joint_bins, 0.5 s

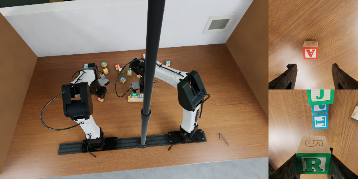R joints 38 106 86 -71 0 -46, 267 -40 136, -2 -2 -100, 99 -10 -1, 29. L joints 1 100 65 -55 0 34, 300 252 73, -1 -1 -100, -54 -84 1, 55. Camera -172 47 920, 51 -2 -86, -8 -100 -2

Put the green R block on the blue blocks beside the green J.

129 135 124 136 128 127 31 128 128 128 128 128 128 141
